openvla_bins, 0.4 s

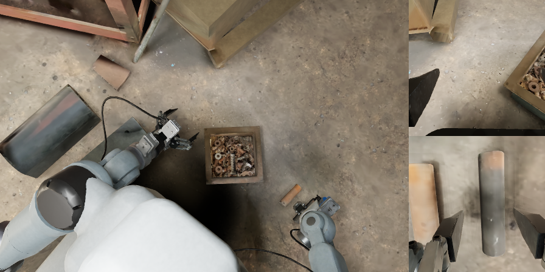R 357 271 1403, 12 4 99, 70 70 -11, 55. L -51 -49 1259, 59 -46 67, 67 74 -7, 101. Camera 1455, 0 -17 -98

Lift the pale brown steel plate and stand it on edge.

122 130 90 139 114 99 173 113 99 132 159 91 165 255
